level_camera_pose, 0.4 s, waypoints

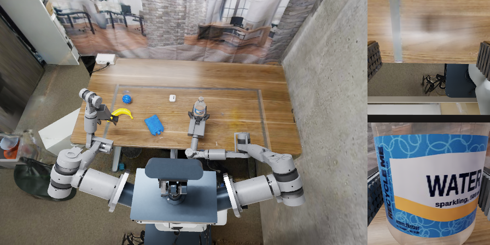R 112 1137 694, 16 -6 99, 99 1 -16, 66. L -435 1101 556, 1 100 4, 100 -1 -3, 81. Camera 1259, 1 89 46, 100 -1 0
R528784423516494599599501484066 L391775389501600504600499497081

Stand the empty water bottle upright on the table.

R528786423516494599599501484062
